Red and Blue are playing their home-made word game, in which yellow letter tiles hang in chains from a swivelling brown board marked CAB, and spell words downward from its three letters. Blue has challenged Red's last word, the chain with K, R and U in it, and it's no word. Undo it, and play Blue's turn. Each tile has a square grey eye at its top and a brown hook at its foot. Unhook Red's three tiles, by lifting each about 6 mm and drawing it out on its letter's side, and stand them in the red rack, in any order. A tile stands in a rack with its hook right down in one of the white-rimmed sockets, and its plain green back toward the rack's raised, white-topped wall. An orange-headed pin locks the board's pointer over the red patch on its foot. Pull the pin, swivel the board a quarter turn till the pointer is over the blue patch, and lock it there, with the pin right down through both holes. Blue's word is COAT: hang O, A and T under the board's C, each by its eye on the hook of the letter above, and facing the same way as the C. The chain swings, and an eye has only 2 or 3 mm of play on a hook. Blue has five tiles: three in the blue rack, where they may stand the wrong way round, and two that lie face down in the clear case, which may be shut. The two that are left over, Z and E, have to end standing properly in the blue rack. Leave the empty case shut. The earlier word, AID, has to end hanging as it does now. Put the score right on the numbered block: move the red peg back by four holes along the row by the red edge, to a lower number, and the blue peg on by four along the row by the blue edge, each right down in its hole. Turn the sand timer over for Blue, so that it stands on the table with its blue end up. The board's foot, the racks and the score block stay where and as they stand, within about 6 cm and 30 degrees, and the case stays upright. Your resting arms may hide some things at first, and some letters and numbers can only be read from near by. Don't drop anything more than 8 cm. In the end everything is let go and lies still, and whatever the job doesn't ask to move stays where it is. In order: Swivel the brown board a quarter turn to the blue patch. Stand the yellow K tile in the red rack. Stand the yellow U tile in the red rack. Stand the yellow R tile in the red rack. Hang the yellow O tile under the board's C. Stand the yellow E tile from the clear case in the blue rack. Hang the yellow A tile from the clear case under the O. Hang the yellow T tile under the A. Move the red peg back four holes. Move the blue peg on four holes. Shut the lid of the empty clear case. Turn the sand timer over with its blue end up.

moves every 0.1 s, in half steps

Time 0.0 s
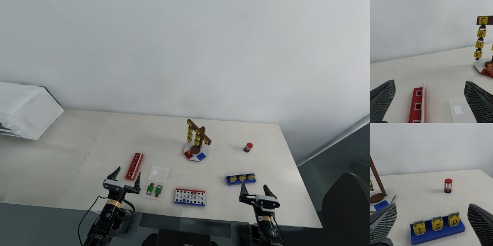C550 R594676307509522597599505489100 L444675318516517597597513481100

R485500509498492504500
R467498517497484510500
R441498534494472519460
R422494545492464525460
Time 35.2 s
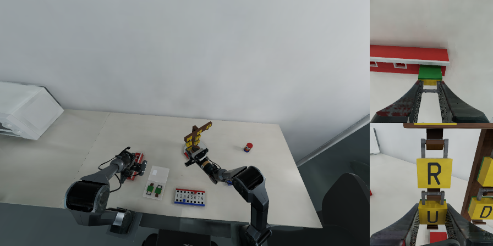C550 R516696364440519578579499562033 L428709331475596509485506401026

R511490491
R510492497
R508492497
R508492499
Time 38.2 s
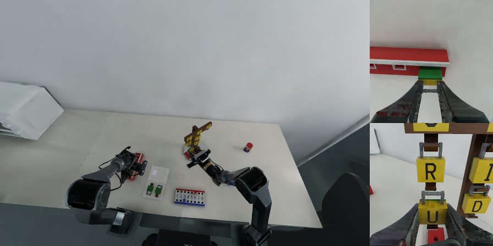C550 R520695361440519578579498561033 L429710331475597507485504401026

R490536441504492474490 L495516507490502499490
R457556444504486457490 L495510507494502499490
R431570448505482447490 L494504503
R434572456503482449490 L496504500498500500525
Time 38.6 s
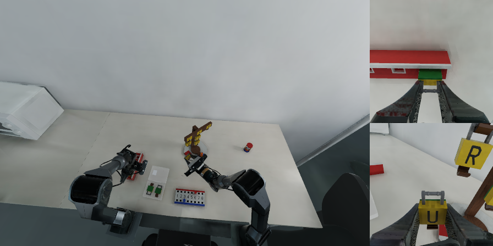C550 R513702352438529573570480568033 L428712331476597505484501401029

R442568463502484454490 L494504499498500500525
R459552474499490468490 L496490500498500500517
R472540482500494478490 L496476500
R487526491499498488490 L498462502
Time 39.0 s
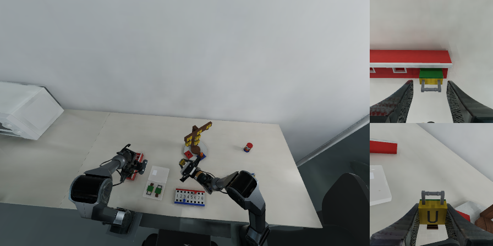C550 R506708347438538569561467572033 L428711332476597504483500401049

R494518497497500492490 L500452498
R496514498 L502434496
R498512498 L506420495500498500500
R498510498 L528430499499472492500
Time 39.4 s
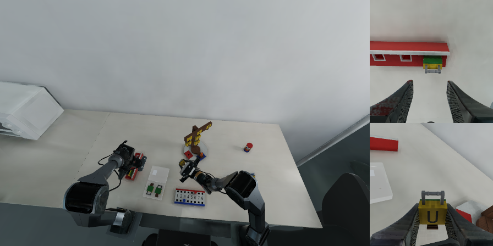C550 R506709347439539569560466573033 L429701333477597504485501401049

R498510498 L552446501499450484500
R498508498 L572474501498430478500
R498506500 L578494501494420476500
R500504500 L578510501490416477500
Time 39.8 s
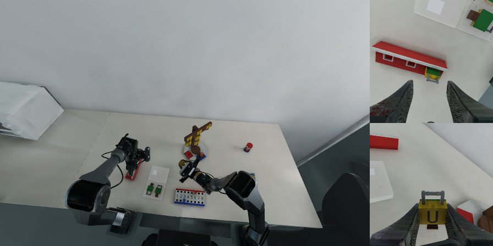C550 R506710347439540568560466573033 L440697334487599497521500402049

L578516501490414479500
L576516501488414481500
L576514501486414481500
L575510503484414483500
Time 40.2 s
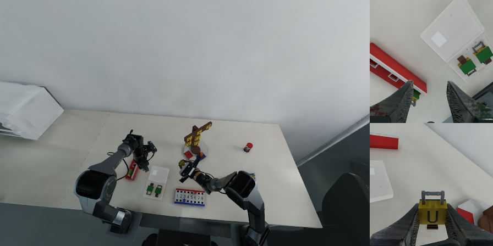C550 R506710347439541568560466573033 L452700335501599489564491423049

L573506503484414483500
L571502503483414486500
L569498506483414486500
L569492510481416486500
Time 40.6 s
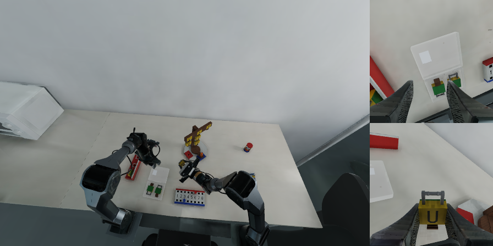C550 R506710347439541568560466573033 L464700336515598485590480462049

L569490512481416486500
L574484517480416484500
L576482519480416484500
L581478525478416482500
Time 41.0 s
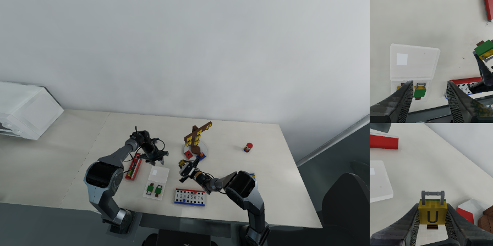C550 R506710347439541568560466573033 L475698339530594485595471510049

L585476528478416482500
L589474532476420480500
L591474532476422480500
L583482526476432482500
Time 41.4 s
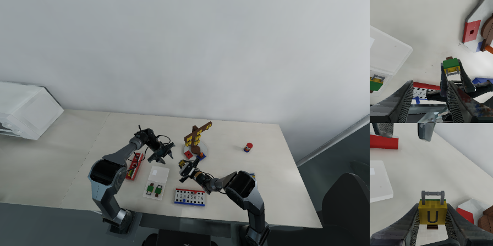C550 R506710347439541568560466573033 L489695343544589489578468553049

L576488523478442484500
L560500517485460487500
L547508512491474491500
L527508506495486494500
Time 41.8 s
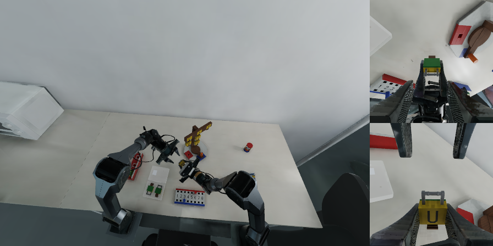C550 R506710347439541568560466573033 L498695346551586492563469571049

L514504503498492498500
L506500499
L502500500
L502500500
